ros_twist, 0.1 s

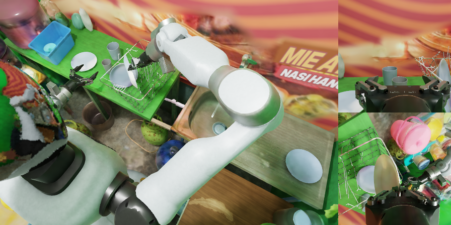R 428 150 585, -13 66 -74, -85 31 43, 5. L 429 444 433, 100 0 -5, 0 -100 0, 102. Camera 28 -276 1224, 41 24 -88, 49 -87 0

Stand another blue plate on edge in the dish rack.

right_twist: {linear: {x: 0.005, y: 0.002, z: -0.039}, angular: {x: 0.02, y: -0.01, z: 0.00}}
right_gripper: {position: 0.000}
left_twist: {linear: {x: 0.000, y: 0.000, z: 0.000}, angular: {x: 0.00, y: 0.00, z: 0.00}}
left_gripper: {position: 0.102}
